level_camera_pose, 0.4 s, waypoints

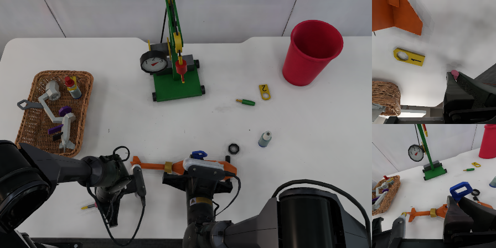R 14 717 234, -5 47 88, 97 25 -8, 18. L -234 822 154, -31 95 -8, 28 1 -96, 14. Camera 853, -1 90 43, 100 2 0
R503679309495547588597525492018 L442706288469595492528501404014

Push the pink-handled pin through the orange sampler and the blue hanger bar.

R503679309495547588597525492000 L449696295499599517495517402000
